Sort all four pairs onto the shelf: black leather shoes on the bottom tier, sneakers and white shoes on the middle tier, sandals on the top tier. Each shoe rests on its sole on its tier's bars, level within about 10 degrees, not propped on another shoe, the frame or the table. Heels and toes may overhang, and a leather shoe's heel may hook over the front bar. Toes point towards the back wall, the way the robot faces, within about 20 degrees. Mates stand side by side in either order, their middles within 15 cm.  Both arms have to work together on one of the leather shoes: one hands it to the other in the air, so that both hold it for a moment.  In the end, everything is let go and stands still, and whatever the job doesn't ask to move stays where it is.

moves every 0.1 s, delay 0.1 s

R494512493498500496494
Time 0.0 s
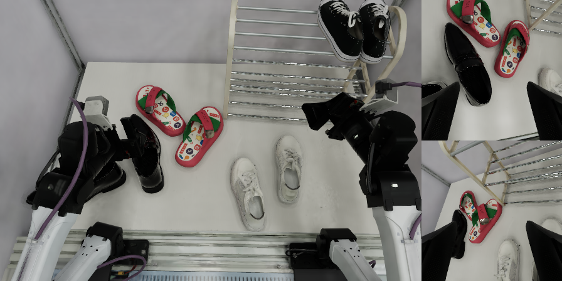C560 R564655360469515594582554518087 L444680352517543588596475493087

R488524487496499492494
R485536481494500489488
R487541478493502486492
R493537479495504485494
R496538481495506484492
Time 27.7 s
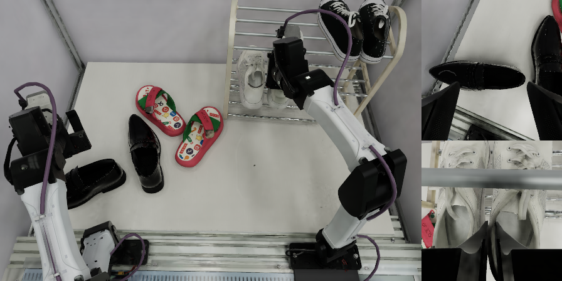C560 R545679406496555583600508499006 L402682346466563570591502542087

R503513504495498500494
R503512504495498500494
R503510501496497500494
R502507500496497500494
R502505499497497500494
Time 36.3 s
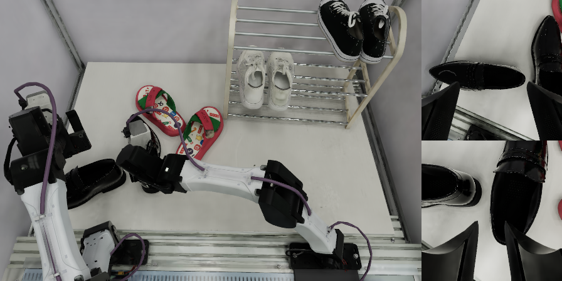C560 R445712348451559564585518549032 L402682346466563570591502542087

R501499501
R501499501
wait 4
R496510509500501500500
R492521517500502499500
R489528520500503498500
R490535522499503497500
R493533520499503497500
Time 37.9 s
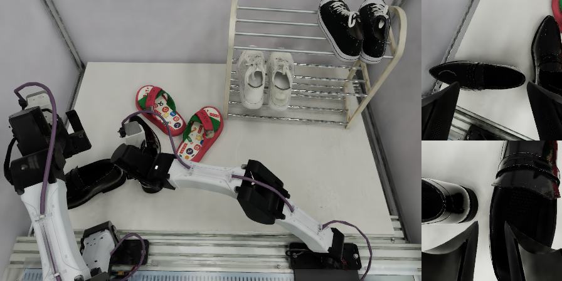C560 R439724355454561565587517546032 L402682346466563570591502542087

R501515506499501498500
R500516506
R500516506499501498500
R501516506
R502513506
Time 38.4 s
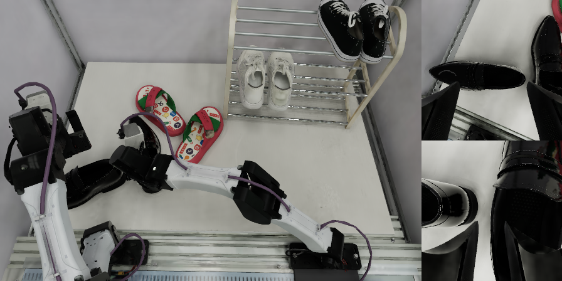C560 R438728355455561565587516546032 L402682346466563570591502542087

R502510505
R502507505
R502506505
R502507505
R503508505
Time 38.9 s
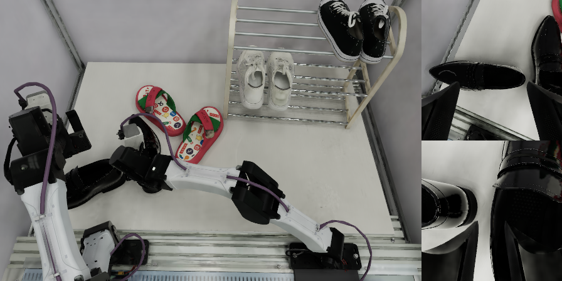C560 R438728355455561565587516546032 L402682346466563570591502542087

R503508504500501498468
R502505503500500499468
R501502500500500499480
R501502500500500499493
R501502500500500499493
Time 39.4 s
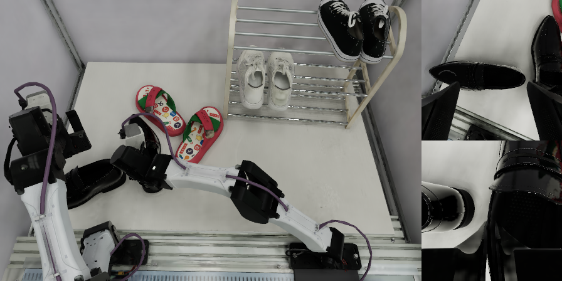C560 R438730356456562565588516545008 L402682346466563570591502542087

R501502500500500499493
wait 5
R500487498503499500493
R498473495506499502493
R499459495509499503493
R499444496512499504493
R501444498512500504493
R503430497513500506493
R506415496514500508493
R504416497514501509493
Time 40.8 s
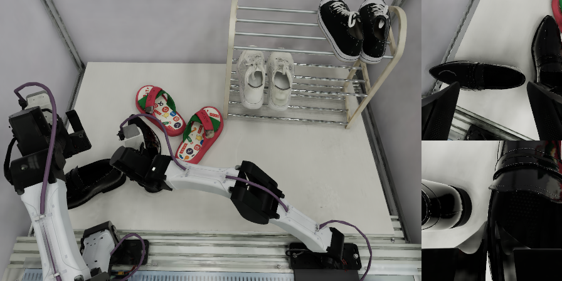C560 R439730356457562566588511547007 L402682346466563570591502542087

R500418500513502511493
R497425502512502512493
R497434502511502511493
R506427498510502510493 L499503500500497498500
R506427498510502511493 L499503500500497498500
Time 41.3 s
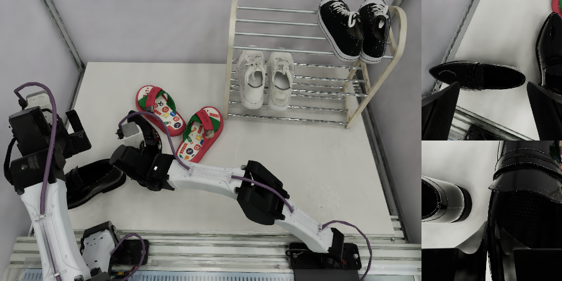C560 R441724355457560567587509549007 L402682346466563570591502542087

R514418495509503511493 L498506499500495497500
R510425497509503511493 L498505499499495497500
R516428495508503510493 L497508499499494496500
R524433492506502508493 L496512498499491495500
R532436488505502506493 L495515497499488493500
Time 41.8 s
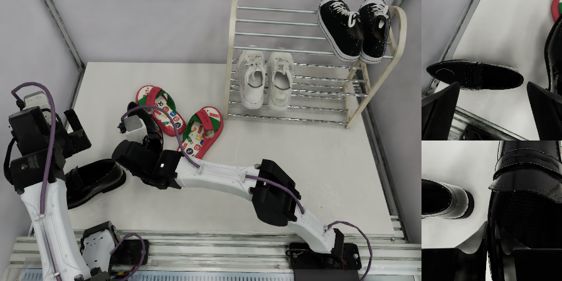C560 R445711353455556569587510549007 L402682346466563570589499545087

R536432486504502506493 L495519497499486491500
R526436489505502508493 L496517497498488493500
R530444489504501508493 L496518497498487492500
R535455489502501507493 L496518497498487492500
R544464487501501505493 L495521496498485491500
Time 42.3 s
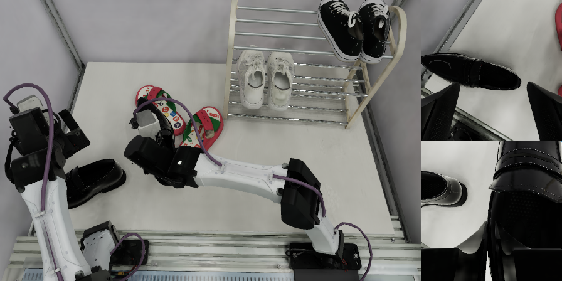C560 R456700349455557569587509549007 L401685345462565565582492556087

R533465491501501507493 L496519496498488492500
R532467489501501508493 L495519496498487492500
R531472487500500509493 L495519497498487492500
R538480485498499508493 L495521496498485491500
R528478488499499509493 L496518496498488493500
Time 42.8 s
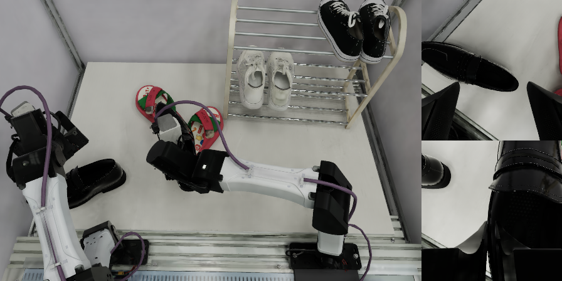C560 R472699344458561567587506549007 L400689344459569560572484567087

R526476489499499510493 L496517496498488493500
R528477490499499510493 L497516496498489494500
R536483488498499508493 L496518495498488493500
R528482491499500509493 L497517495498490494500
R528482492499500509493 L497517495498490494500
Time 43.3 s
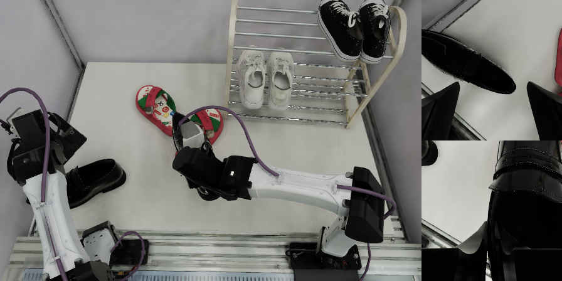C560 R486700338457565563586507551007 L399692344458572555562479576087

R530486490498500508493 L497516495498490494500
R537492488497499506493 L497517495498489493500
R529489491498500507493 L497516495497491494500
R530490493499500507493 L497517495497490494500
R532493495499500506493 L498518494497490494500
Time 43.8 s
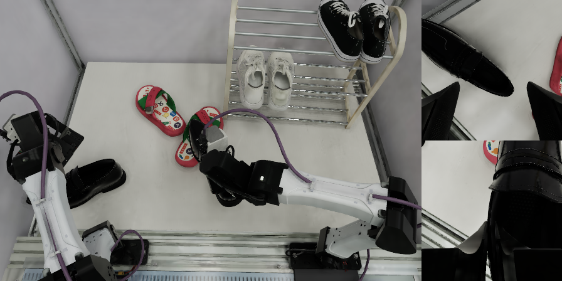C560 R499700334456566560585510551007 L398695344457575551552474581087

R539498495499500505493 L497519493497489493500
R530495497500500505493 L498517494497491495500
R530495500501499505493 L498516494497490495500
R530497502502499505493 L498517494497490494500
R537502504502499504493 L498518493497489493500
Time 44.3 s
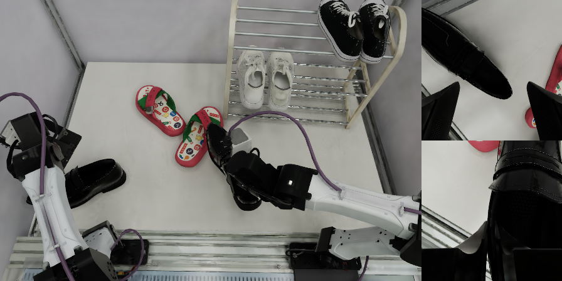C560 R513702333456568559586513549007 L398698344457577547542472586087

R528499504502499504493 L498517493497491494500
R526498507504499505493 L499517493497491494500
R526500509504499505493 L499518493497490494500
R533504512505500505493 L499518493497489493500
R523499511505499505493 L499517493497491494500
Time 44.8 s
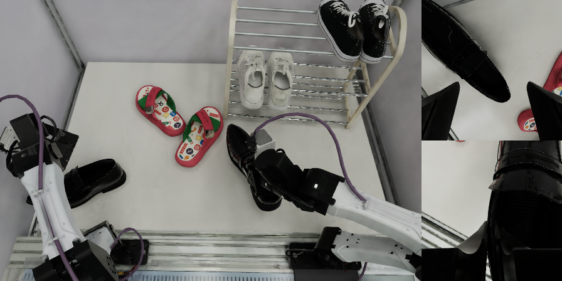C560 R529706335459569560588513545007 L397701343458580542531469590087

R521496512507499506493 L499517493497491494500
R520497513507498506493 L500518493497490493500
R528502515507499506493 L500519493497489493500
R521498514507499506493 L500517493497491494500
R519496512509499506493 L500517492497491494500
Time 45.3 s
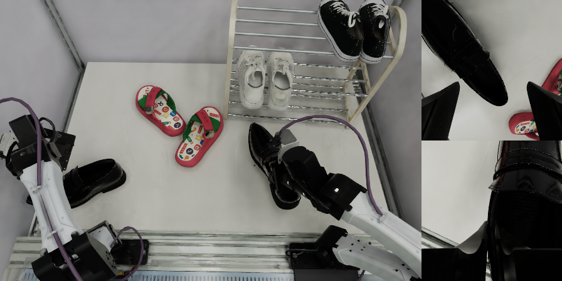C560 R545711339464568564591512538007 L396704343459583537519468593087

R518495511510499506493 L499517492497490493500
R525498511511501506493 L500519492497490492500
R520495512511501505493 L501518493496492493500
R520494510512502505493 L503518493497492493500
R520495508513502505493 L503517493497491492500
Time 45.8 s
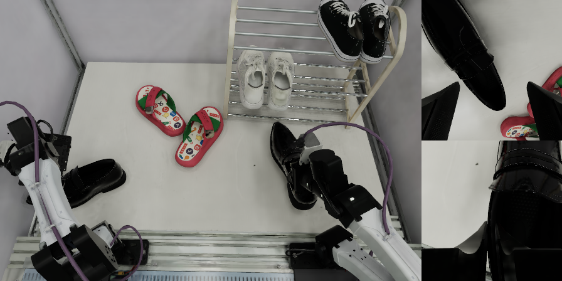C560 R558714341470565569595512530007 L395707342460585533507467594087

R527498507513505505493 L502519492497490491500
R521494509513504504493 L503517493497492492500
R521494507513503503493 L504518493497492492500
R520494505513502502493 L505518493498491491500
R522497504512503503493 L504518492498491491500
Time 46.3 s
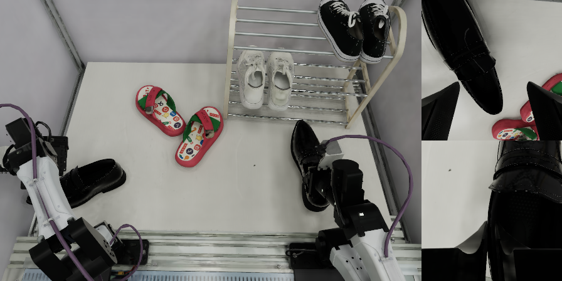C560 R571717341479559578598512517007 L394710342461588529495467594087

R522497504512504501493 L504518492498491491500
R514493505512500501493 L505517493497493492500
R507492506511497501493 L506516494497494492500
R503492507510496501493 L507515494497495493500
R501490508510495501493 L507514493497495494500
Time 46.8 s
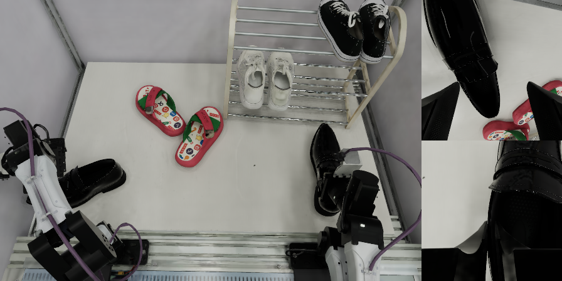C560 R583720340491555583599512502007 L393712342464590526484467593087

R497488509510493500493 L507512493498497495500
R497487509510494500493 L507512493497497495500
R498487509511494499493 L506512493497497495500
R500488509511495500493 L506513493497497494500
R502489509511496500493 L506512493497497494500
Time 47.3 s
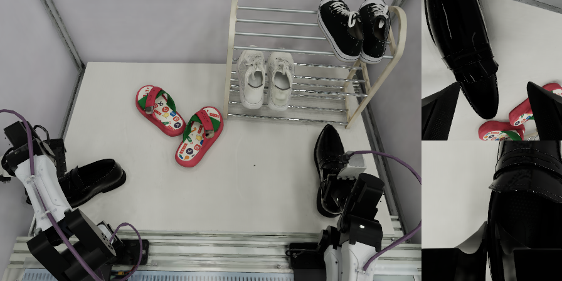C560 R585721339493553584599513500007 L393714342465591524480467592087

R500489509510495499493 L505510494497497495500
R496487510510493499493 L506509494498498496500
R493485511510492499493 L506508494498499496500
R493485511510492499493 L506508494497500497500
R493485511510493499493 L505506494498500497500
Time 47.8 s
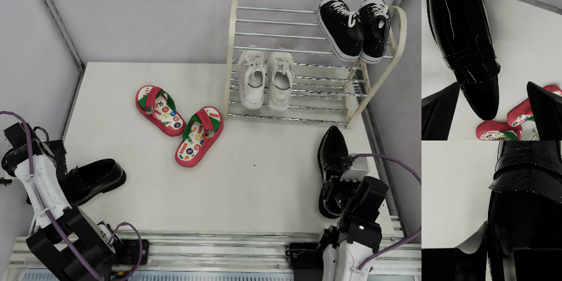C560 R587722339494553585599514498007 L393715341467591523476468592087

R494485511509493499493 L505506495498500498500
R495485510509494498493 L505505495498500498500
R497485510509495498493 L504503496
R499487509507497498493 L503500498
R500490507505499498493 L502500498
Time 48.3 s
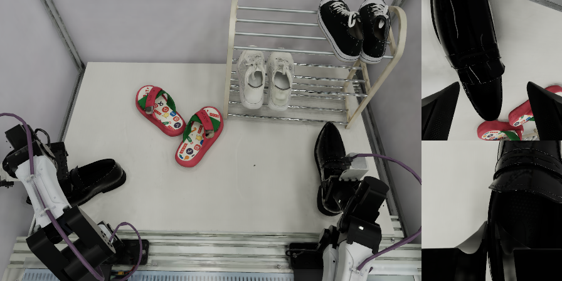C560 R585720340490549587599514504007 L394717340468592522475470592087

R501495504503500499493
R501498502
hold
hold
R500502499
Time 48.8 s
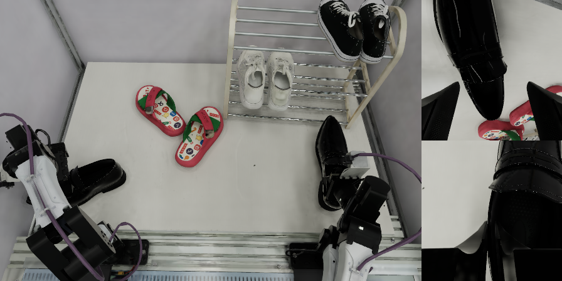C560 R586718342490545589599512505007 L395717340469593521475471592087

R501502499
R501502499
R501502499
R500502499
R500502499
R501502499
R507488518505505498493
R514474538510508496493
R514470551511508495493
R515468557512507495493
R515466548513507495493
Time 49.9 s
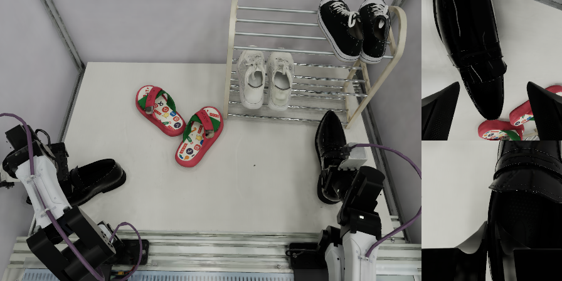C560 R586719349491547588599512503007 L395717340469593521475470592087

R514462550514505495493
R512460554513502496493
R509460547513501496493
R509464550511500497493
R507472548508500497493
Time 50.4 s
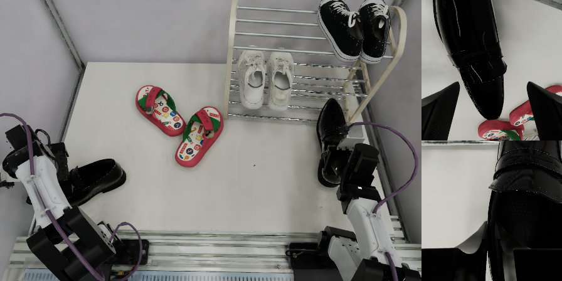C560 R589719363494548588599511501007 L395717340469593521475470592087

R507472547507500497493
R507475552506500498493
R507477552505500498493
R507479549504501498493
R507484550501501499493
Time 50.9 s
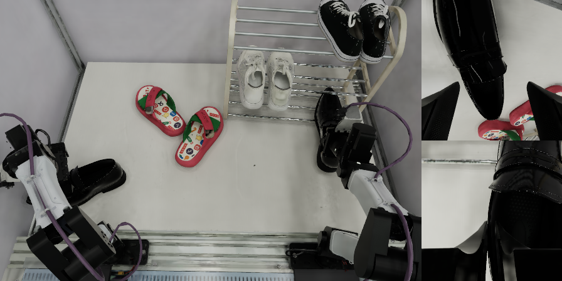C560 R590719378492551586599512502007 L395717340469593521475470592087

R506487549499500499493
R506488543499500499493
R505489538
R503491529500500499493
R502491526
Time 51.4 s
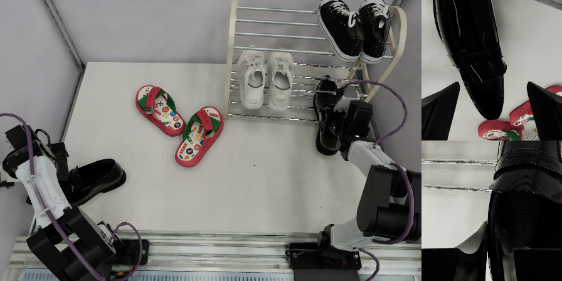C560 R592719393492554584599512502007 L395717340469593521475470592087

R502491524
R502493518500500499493
R501495513499501499493
R501497510
R501498508499501499493
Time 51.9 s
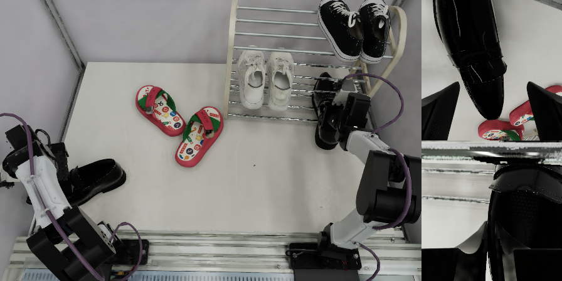C560 R593721399491556583599513502007 L395717340469593521475470592087

R501498508
R501497509500500499493
R501495509
R501495508
R501495507
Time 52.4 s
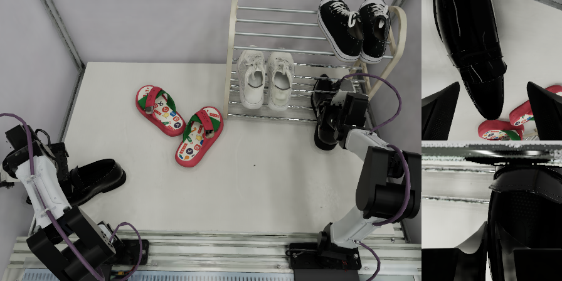C560 R593723400491557582599513502007 L395717340469593521475470592087

R501494506
R501495506
R501495506
R501495505
R501494503
R500494502
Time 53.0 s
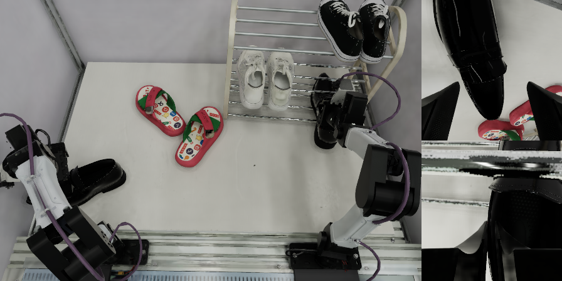C560 R593723401491557582599513502007 L395717340469593521475470592087

R500495501
R500497500
R500498499
R500498499
R500498499
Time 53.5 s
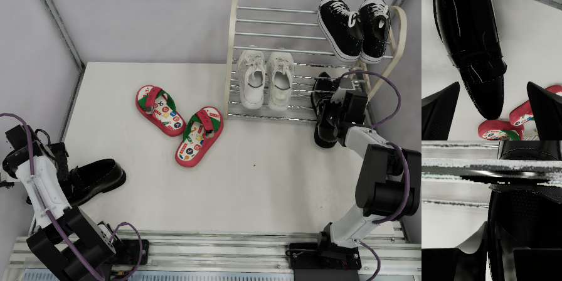C560 R593723402491557582599512502007 L395717340469593521475470592087

R500497500
R500497500
R500497500
R500498500
R500498500
R500498500
R500498500
R500498500500500500515 L499510500496500497500
R500498500500500500515 L498521499492499493500
R500498500500500500513 L497532498487499490500
R500508495497501501500 L496536498486498488500
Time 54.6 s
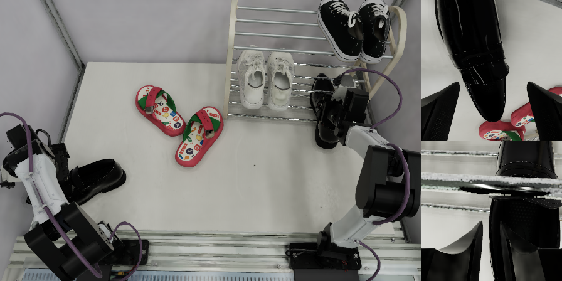C560 R593718404492553584599510503021 L395720340472595517474475593087

R499521490492501502500 L496531498488499490500
R499525489491501502500 L495523500491499492500
R502512482491501502500 L496518502493500493500
R505498476492502502500 L496518503493500493500
R506488466493502502500 L498515502494500494500
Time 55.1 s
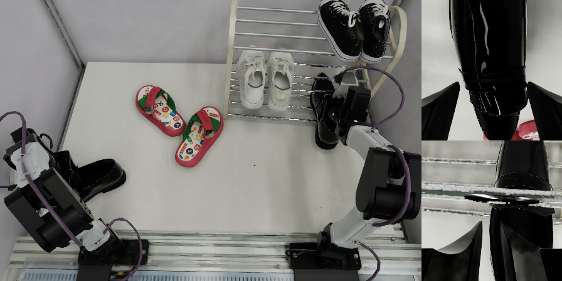C560 R593717403492553584599510503021 L394732338486599501470495595087

R505476459496501501500 L499513501495500495500
R506474454 L499509501496501496500
R494484453497499501500 L499505501497500497500
R481494456496496502500 L499502501
R473501461495494502500
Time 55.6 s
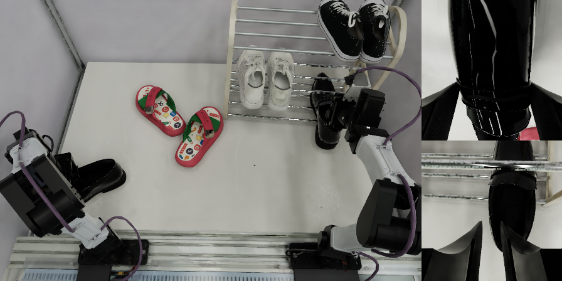C560 R594705391495551586600509501021 L394736338491599494470503595087

R465502470497493502500
R458501476498492501500
R461502481499494501500
R464501483499496501500 L501500499499500499460
R467500485499498501500 L501500499499501499460
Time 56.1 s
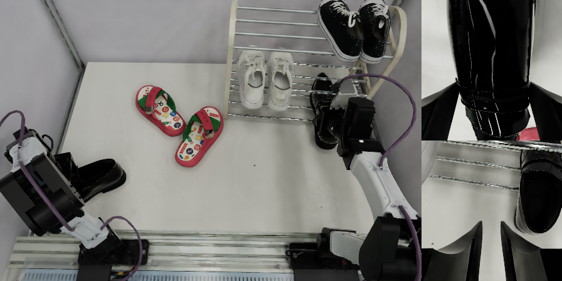C560 R580700382485549586599508513021 L394736339491599494470503595085

R467500485500498501500 L500500500500501499460
R466500485500498501500 L500499500500500499460
R467500484500499501500 L500500500500500500460
R467499486500499501500
R468499486500500501500 L506486499499501504490
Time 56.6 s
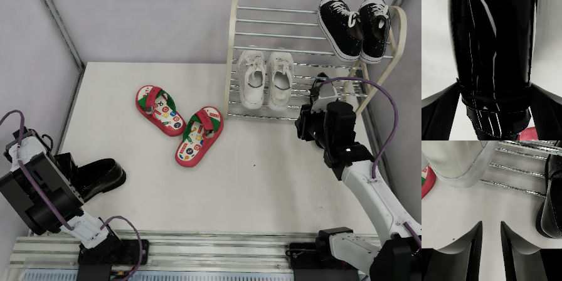C560 R564696378478545587597506522021 L394736338492599494470504595084

R470499486500500501500 L512473499498502508490
R475500487500501501500 L517460498498502512490
R480499487500501501500 L520449497498502514490
R483499489500502501500 L519446493498500516490
R491501492 L512462490497497512490
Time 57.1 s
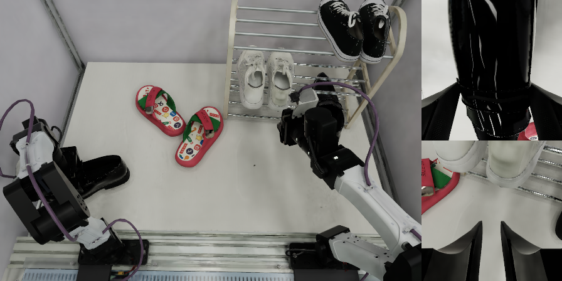C560 R551693373472541587596505529021 L399727340483598494475501597084

R489501491500502501500 L519471488496501511490
R487499489 L525476489497505510490
R484498487501501501500 L530474493498509511490
R481496483501500502500 L534475497502513510490
R482495482501501503500 L534478499503515510490
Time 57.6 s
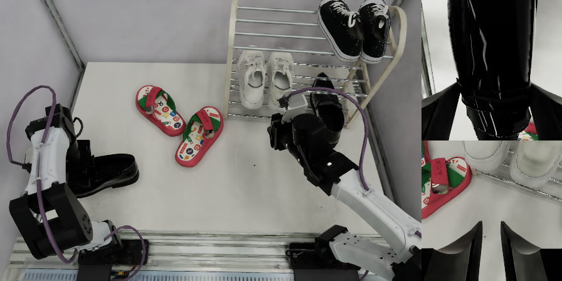C560 R543691368469539587595504532021 L410718340474596494485502599084

R487497485500502503500 L525485498502512508490
R487498483500502503500 L527487499502513508490
R488499481500503502500 L528487500503514508490
R489500482500502502500 L523487501504512508490
R489499480500502503500 L527485503506514507490
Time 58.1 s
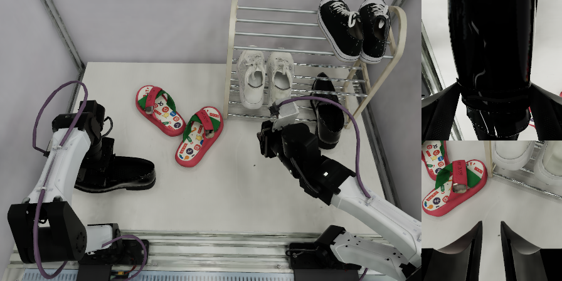C560 R534687361464535587593505537021 L424714340469595502509501600084

R491500480500503503500 L527485504506514507490
R493503482499504502500 L522486503506512507490
R491503479499503502500 L527486505506514507490
R493504479499504502500 L528486506506514507490
R494504482499504501500 L522487505505512508490
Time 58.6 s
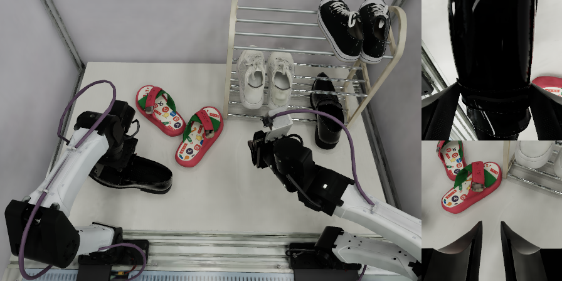C560 R527684352460531586591508540021 L437711341469594512530497595084

R493502480499503502500 L527488507505514507490
R494502480499504502500 L527489507505514508490
R494501483499504502500 L523489508506512508490
R493499481500504503500 L528488508506515507490
R493497482501504503500 L528487508506515507490
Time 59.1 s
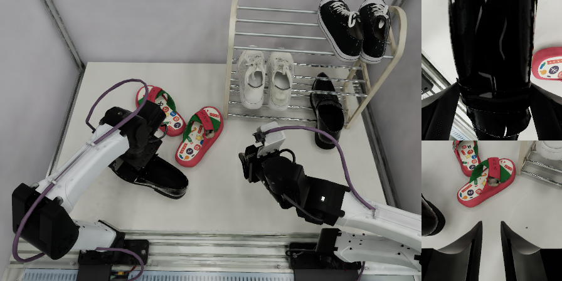C560 R521683343456529585590510543021 L450709343469593521551497586084

R493497484501504503500 L524487508506513507490
R491497483501504503500 L528486508505515506490
R490497483501504503500 L529486508505517507490
R490497485501504502500 L525486508505516507490
R488501485501503502507 L529486507505518507490
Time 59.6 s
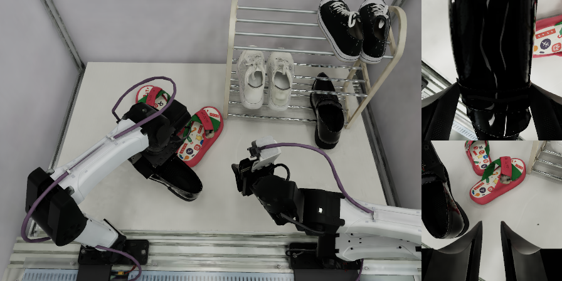C560 R516682334453525585588512546021 L464706345472592528567498574084

R488504487502504502507 L528486507505518507490
R488505488502504502505 L525486508506517507490
R488505490502504503500 L524487507505516506490
R491505493501504503500 L518488507505514506490
R493506495501504503500 L516487507506513506490
